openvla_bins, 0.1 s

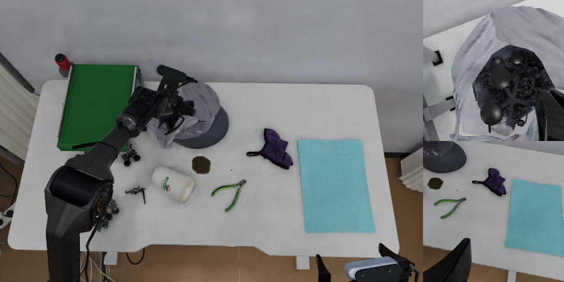R 286 235 723, -9 -45 89, 98 -18 1, 125. L -97 -104 992, 20 -8 98, 93 35 -16, 4. Camera 1116, -1 -37 -93

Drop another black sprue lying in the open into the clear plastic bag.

128 128 128 128 128 128 255 136 126 137 128 129 130 0
